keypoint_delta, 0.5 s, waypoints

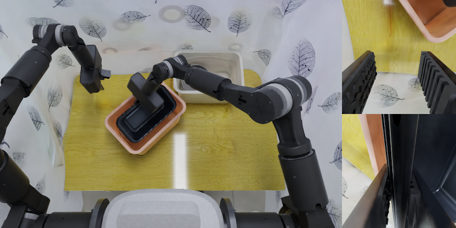R -149 939 389, -37 93 3, 66 29 -70, 11. L -283 847 432, 1 100 0, 4 0 -100, 36. Camera 1182, -1 94 34, 100 2 0

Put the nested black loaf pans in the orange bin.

R503618501508504491493497507 L500500500500500496500500505
